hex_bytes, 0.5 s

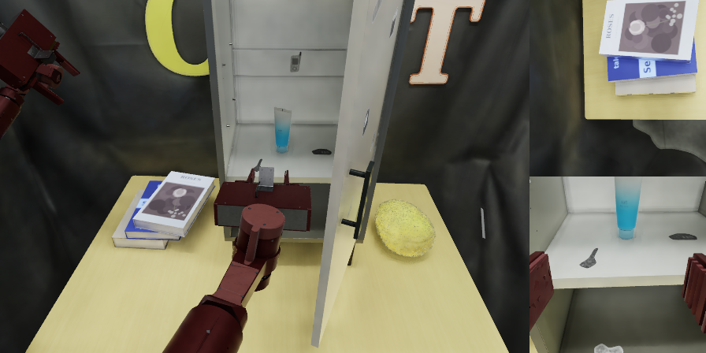R 8 444 618, 9 17 98, 100 0 -9, 61. L -491 349 874, 49 83 26, -11 36 -93, 92. Camera 850, 0 58 81, 100 0 0

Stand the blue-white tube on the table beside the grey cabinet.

7DB873C397B37B980B547800800800800800800000
